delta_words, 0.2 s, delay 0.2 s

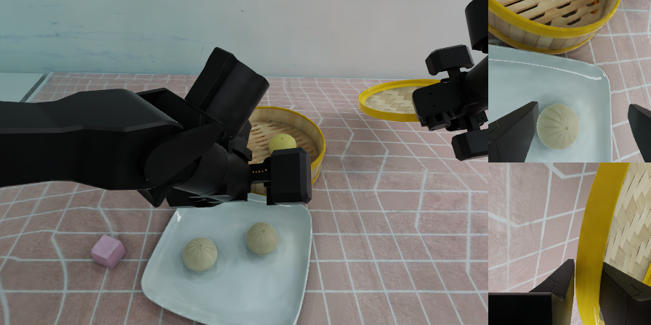R 372 337 475, 15 83 54, -16 -52 84, 11. L 27 345 297, 44 77 46, 90 -37 -23, 61. Camera 475, 2 70 72, 100 -3 0

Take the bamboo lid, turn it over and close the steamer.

R right 0 close 11 L left 15 up 34 away 14 tipnear 2 ccw 24 tipright 35 open 1
